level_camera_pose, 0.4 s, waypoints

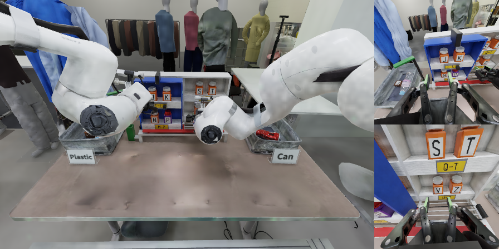R 71 436 739, -3 35 94, 100 0 4, 55. L -183 298 602, -3 34 94, 100 0 3, 55. Camera 561, 1 55 83, 100 -2 0
R518609435497535594600500504055 L454574401497534594600500503055

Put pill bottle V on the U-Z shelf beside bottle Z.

R520607414497534594600500503054
